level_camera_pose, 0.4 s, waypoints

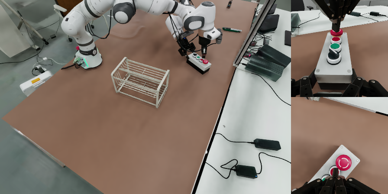R 401 732 885, 21 98 -5, -21 0 -98, 0. L 345 797 962, 50 50 -70, -81 0 -59, 72. Camera 844, -1 81 59, 100 2 0
R600683471521598495479500402000 L586699491550550430419500441072

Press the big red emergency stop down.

R604682467526596495479500402000 L586699491551550430419500441032
